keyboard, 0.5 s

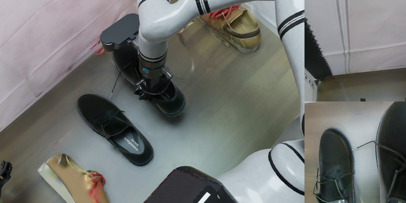R -4 863 278, -3 99 -14, 76 11 64, 3. L -373 841 77, -36 81 47, 79 -1 62, 66. Camera 1024, 0 96 29, 100 0 0

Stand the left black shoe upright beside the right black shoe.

R> d1 f63 s15 k4 q9 x3
